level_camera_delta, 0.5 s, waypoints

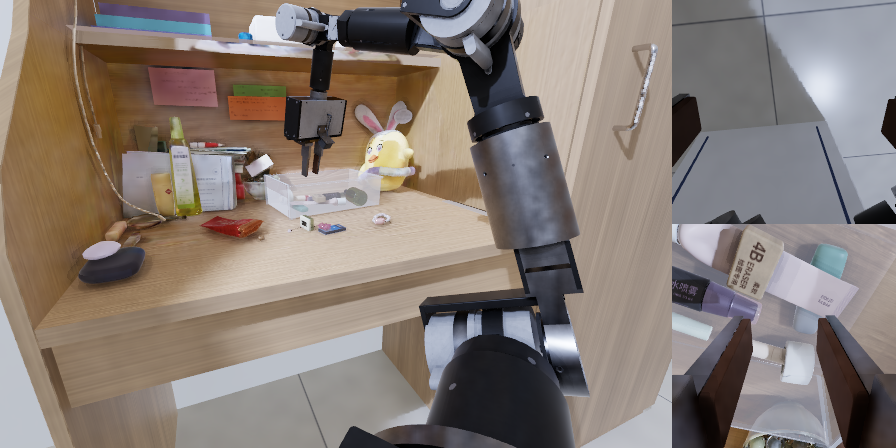R -63 110 778, -15 97 20, -69 4 -72, 27. L -355 315 -153, -3 100 -5, 28 -4 -96, 74. Base. Head -62 17. Camera 215, 0 31 95, 100 1 0

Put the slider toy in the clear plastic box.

R501505361475527485501 L500500500500500500500 B500500500 E501500
